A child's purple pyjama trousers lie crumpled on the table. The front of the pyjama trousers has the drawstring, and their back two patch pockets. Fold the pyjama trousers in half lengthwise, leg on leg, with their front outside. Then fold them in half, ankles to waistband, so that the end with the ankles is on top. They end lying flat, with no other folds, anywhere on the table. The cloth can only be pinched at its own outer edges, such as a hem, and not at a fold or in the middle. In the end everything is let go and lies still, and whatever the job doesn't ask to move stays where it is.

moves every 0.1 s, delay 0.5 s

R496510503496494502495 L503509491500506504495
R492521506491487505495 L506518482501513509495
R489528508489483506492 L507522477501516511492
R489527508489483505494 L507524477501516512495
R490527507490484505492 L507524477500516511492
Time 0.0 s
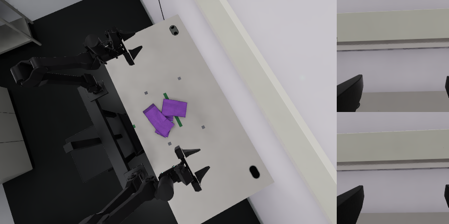C583 R542630215589497546546503411080 L465634357589501545545504411080

R490528508489484506495 L507522478500516511495
R490527507489484506492 L507523478501516511492
R489527508489484506494 L507522477501516511495
R489526508490484506492 L507523477501516511492
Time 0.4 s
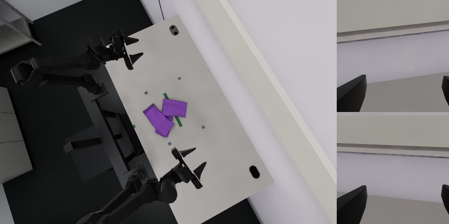C583 R538638217578508562563496422071 L467642349595513528527509404071

R489526508490484506494 L507522478501516511495
R489526507489484505492 L506523478501516511492
R489526507489483505494 L506523477500516511494
R489526506490483506492 L506524478500516512492
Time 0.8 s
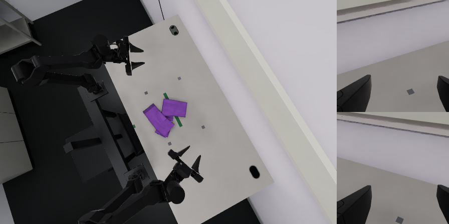C583 R534649220561524575579492439062 L470651341596528506503512401062

R489526506490484506494 L506522478501516511495
R489526506489484506492 L506523478501516511492
R489527506489484505495 L506522478501516511495
R489525506490485505492 L506521480500514510492
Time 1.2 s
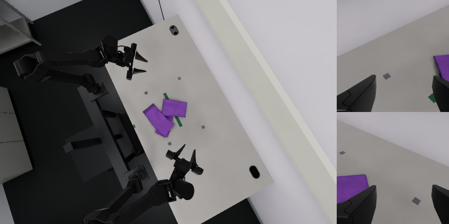C583 R530659223540540582591491460053 L472660331590542486479511403052

R491521505492487504494 L505517483500512508495
R493516504494490504500 L504514486500510507500
R496509502497494502500 L502507492500506504500
R497507502497496502495 L501506493500505503495
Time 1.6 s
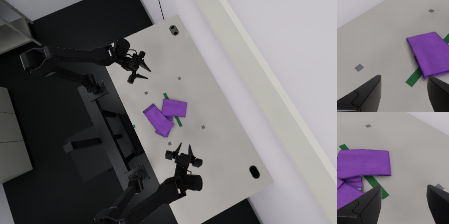C583 R526669225518554582598494482044 L475669323576555467457506410043

R497508502497495502495 L502507493500505503495
R497508502496495502500 L502507493501505504500
R497507502497495501500 L501506494500504503500
R497506501498497501500 L501505496500503503500
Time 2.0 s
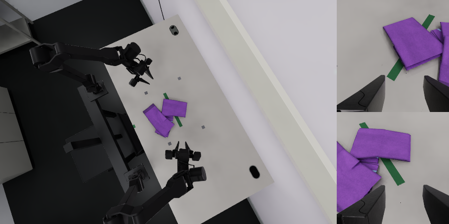C583 R523676226503562578600498497038 L476675317565562457444501417038

R497506501498497501500 L502505496500503502500
R497505501498497501500 L502503496500503502500
R498505501498496502500 L501504496500503502500
R498504501499497501500 L501502497
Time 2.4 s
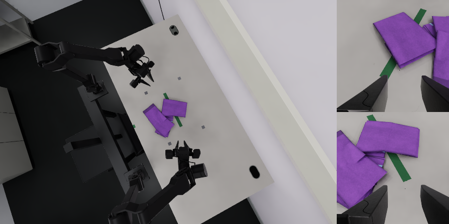C583 R522679227497565576600501503034 L476677315559565453439499421034

R500501501
L500499500
hold
hold
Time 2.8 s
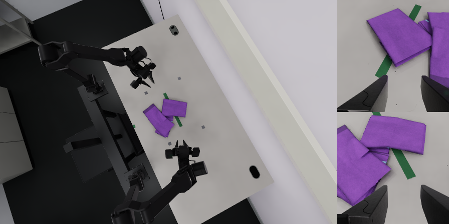C583 R521680227493567574600502507034 L477679313556567451436497423034

hold
hold
R487504507497505501500 L509504498501497502500
R475508515494509502500 L518508495502495504500
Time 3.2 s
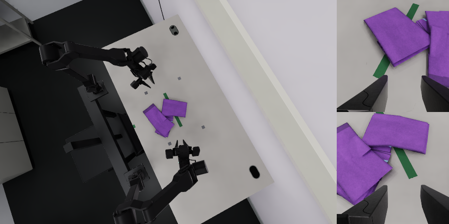C583 R521681227492567574600502509034 L477679313555567450435497424034

R469511518493511504500 L523509493502494505500
R482506511496507502500 L513506496501496503500
R482506510496507502500 L513506497502496503500
R476508515495508502500 L518507496502495505500
R469511519494510503500 L522509494502494506500
R482506511496507502500 L513506496501496503500
R482507511496507502500 L512507497502496503500
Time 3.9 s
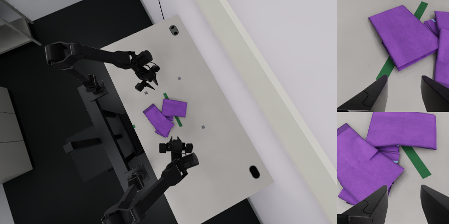C583 R511684233498573568600506496034 L484681311555571456441495420034

R477508515495509502500 L517509495502494504500
R470511518493511503500 L522509493502493505500
R472511519493512502500 L521510493502493506500
R472511521493511502500 L521510493503494506500
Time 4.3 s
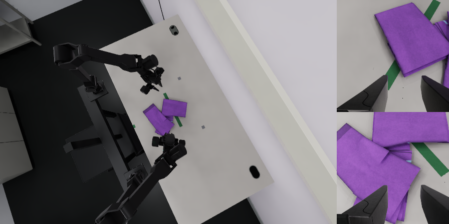C583 R501687239504578562598507484034 L491685309553576461446494416034

R474510520493511503500 L519510493503494505500
R475510521494511503500 L519509492502493505500
R475510523493511503500 L520510492502493505500
R477510522493510503500 L518509492502494505500
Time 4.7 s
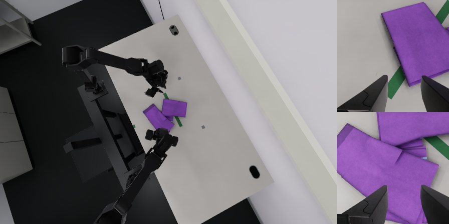C583 R492691244510583555596507471034 L498688307551580468454494412034

R479510523493511503500 L517510492503494505500
R478511524493512503500 L518510491503493506500
R480510523494511502500 L517509492502493506500
R481510523494511502500 L517508492502493505500
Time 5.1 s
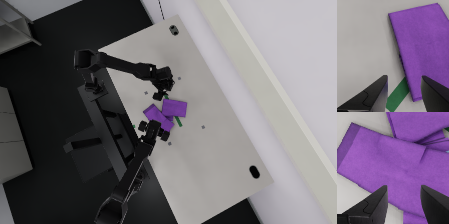C583 R480695254515589543589507455034 L506693303547585476463494407034

R481510524493511503500 L517509491502493505500
R481509523494510503500 L515509493503494505500
R489506513496506502500 L508506495502497503500
R492505511497505501500 L507504495501498502500
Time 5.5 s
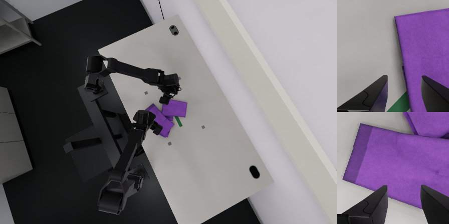C583 R472699262518593533581505442034 L512696300542589482471495405034

R492505511497505501500 L507505496501497502500
R490505511497505501500 L508505496501496503500
R492504509497504501500 L506505496501497503500
R494503508497503501500 L504503497
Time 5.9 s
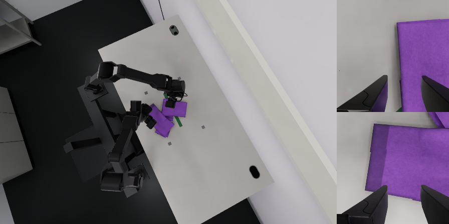C583 R466703270519595523573502432034 L518700297538592488478497403034

R495503506498503501500 L503503498501499501500
R496503504 L503503499
R497502504499502501500 L503501500501498501500
R496502504499502501500 L503502498
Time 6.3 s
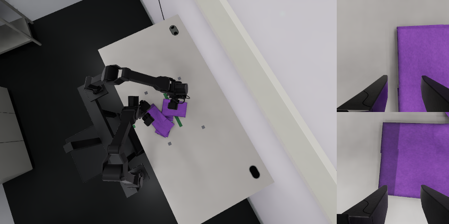C583 R462705274519596518569500428034 L521701296535593491482497402034

R497501504499502501500 L503501498501499501500
R497502502 L502502499
R498501501 L500501499
R500500500
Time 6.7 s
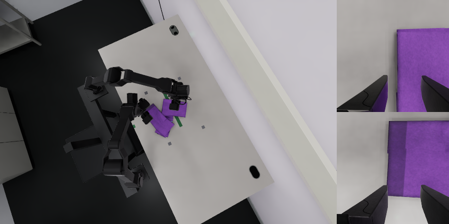C583 R461706276519597515566499425034 L522702295534594492483498401034

hold
hold
hold
hold
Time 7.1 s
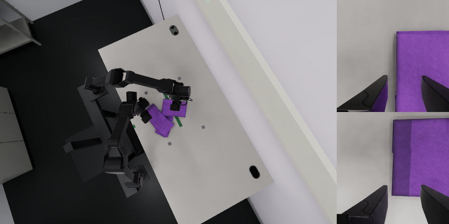C583 R460706277519597514565498424034 L523703295534594493484499401034

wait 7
R500506502500501500500 L503504500499500498500
R501511504500502500500 L506508499499500497500
R502513503 L506509499499500496500
R501507502 L504504500
R500505501 L502505500499501499500
R500506501500501500500 L503503499499501498500
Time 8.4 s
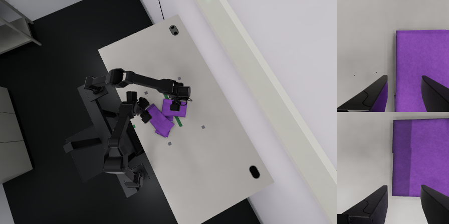C583 R460707278518597514565498424034 L523704295535593493484499401034

R501507501 L503505499
R501506502 L503506500500500498500
R501505502500501499500 L503504500
R501506502 L503504500499500498500
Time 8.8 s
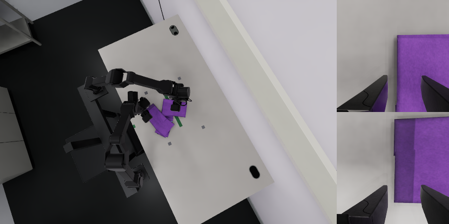C583 R460710279518597514564499423034 L525706294538592492484498401034

R501505501 L502502499
R500502500 L501502499
L502498500
hold
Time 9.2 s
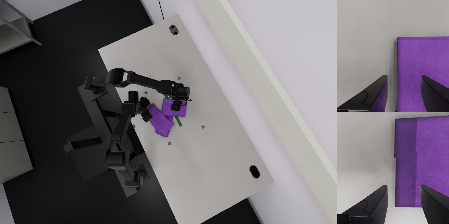C583 R460712279519597513563498422034 L526708295540591492484498401034

hold
hold
hold
hold
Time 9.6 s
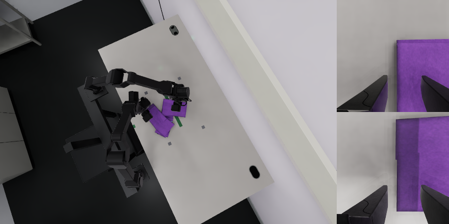C583 R460714280519597513563498422034 L526709294541591491484497401034

hold
hold
hold
L499502499
hold
hold
hold
hold
hold
hold
hold
L501498500
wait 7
R500500500500501500495 L500499501500500500495
R500500500500501500494 L499501500500500500495
hold
hold
hold
hold
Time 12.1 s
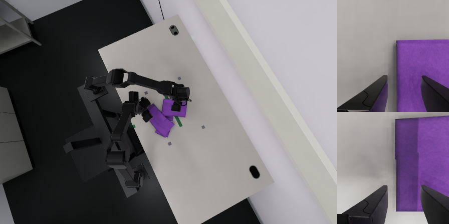C583 R461714279520597513562498422032 L526709294541591491484497401032

hold
R501503500 L500504500
R501506501 L499508499
R500508500 L499509500
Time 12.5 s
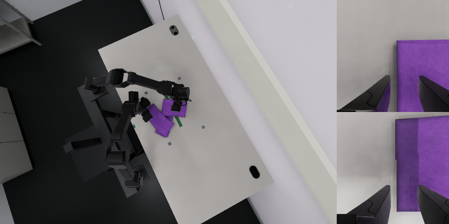C583 R460714279520597513562498422029 L526709294541591491484497401029

R499507500 L499509500
R500506499 L499508500
R500506499 L499508500
R500506499 L500507501
R500505500 L499507501
R499503500 L500504500
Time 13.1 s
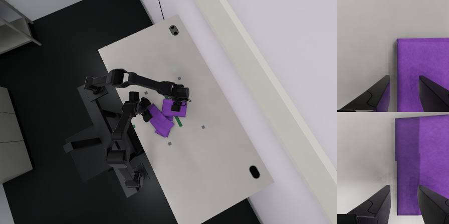C583 R461716280520597513562498422029 L526711294541591491484497401029

L500503501
hold
hold
hold
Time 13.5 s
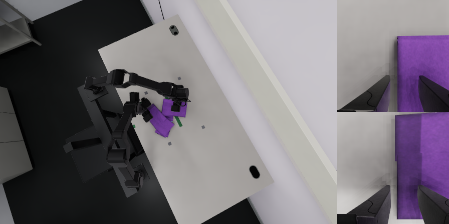C583 R461718280520597513562498422029 L526714294541591491484497401029

hold
R500501500499500500471 L499500499500500500470
R500501500499499500471 L499500500500500500470
R499500501500500500483 L500500500500500500483
R500500499500500500489 L500500501500500500489
R501501499500500500489 L500499500500500500489
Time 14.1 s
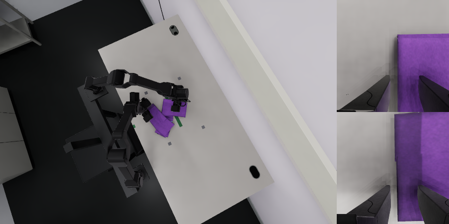C583 R461718280520597513562498422029 L526714294541591491484497401029

R500500500500500500489 L500501500500500500489
hold
hold
hold
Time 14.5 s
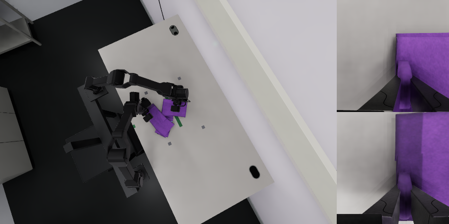C583 R461718280520597513562498422012 L526715294541591491484497401012

hold
hold
R497479503505500505490 L495488505500503499490
R493458506511500509490 L491476510499506498490
R492446508515500511490 L489471513499507497490
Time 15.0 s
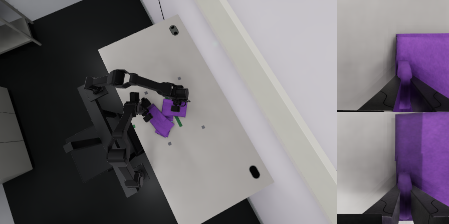C583 R461718280520597513562498422012 L526715294541591491484497401012

R491445508515500511490 L490469514499507497490
R490447508514500511490 L487470513499507497490
R489446509514499511490 L485470515498507497490
R487445511515500512490 L481468518496510494490
R484445514515501512490 L478466521495512490490
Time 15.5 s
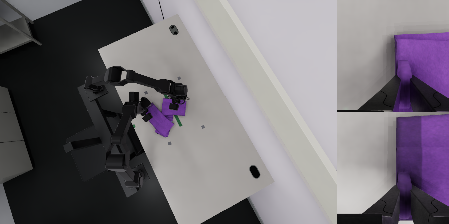C583 R459706282510596524561513422012 L523707298543589487478497403012

R481445516516502512490 L474464523494512488490
R479445517516501512490 L471463524493512488490
R480445517516501511490 L470461525493513488490
R479443518516501511490 L470462525493513488490
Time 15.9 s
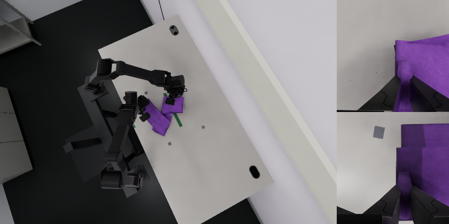C583 R454682286494589545556540428012 L516692304547585477465494407012

R479445517516502512490 L471461525493513487490
R479444517516502512490 L471461525493513487490
R480445516516501512490 L471461525493513487490
R481445515516501512490 L471461523493513488490
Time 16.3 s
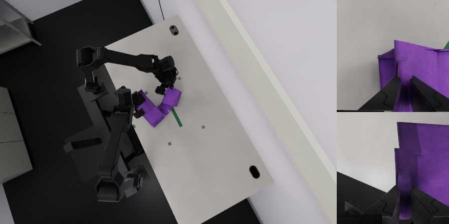C583 R447663292483578561548560436012 L507679313555575462451493413012

R483446514515501511490 L475460521493508488490
R485447512514501510490 L478458519493503487490
R486449510513500509490 L481456516494499487490
R488451509512500508490 L483455514494497487490
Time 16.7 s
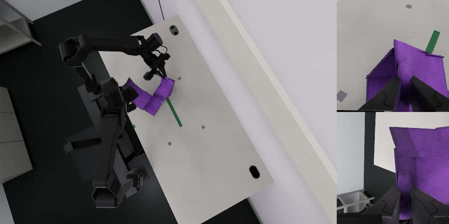C583 R438642300474559576534579450012 L496663323559559445435494424012

R489450508512500508490 L484456514493496488490
R489451509512500509490 L483456514493497488490
R490450509512500509490 L483455513494497488490
R489450508512500508490 L483456513494497488490
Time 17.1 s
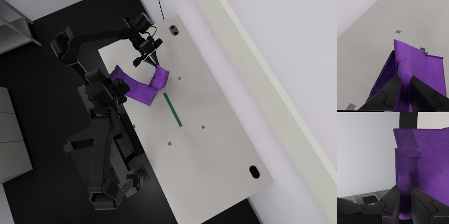C583 R432622306468539586522592466012 L487646332565542437430500428012

R493470505508500505490 L490474509496498493490
R498489501503500502490 L497491503
R500499500
hold
